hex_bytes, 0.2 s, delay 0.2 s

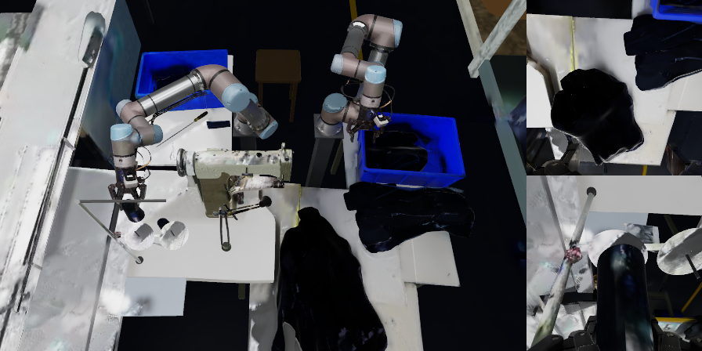R -508 1415 580, -1 71 -70, 100 0 -2, 54. L 433 1434 894, -2 87 -49, 100 0 -4, 88. Camera 2087, 0 89 45, 100 -1 0

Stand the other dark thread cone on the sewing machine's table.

86D7CB79A7D58057DFD81800800800800800800000
